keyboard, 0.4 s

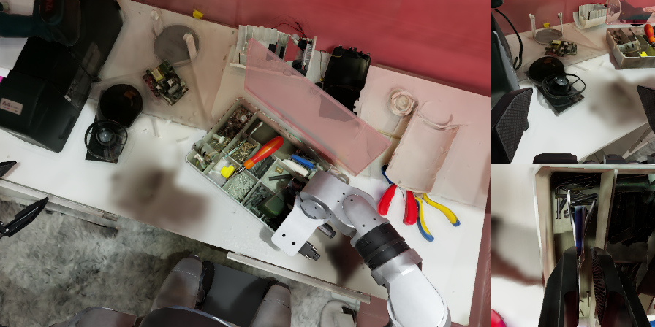R 110 723 79, -5 100 -7, -78 1 62, 9. L -352 597 119, 67 28 69, 72 -2 -69, 82. Camera 760, 0 97 25, 100 0 0

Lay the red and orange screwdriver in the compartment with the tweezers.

R> a22 r48 w21 i4 e2 l4 z9
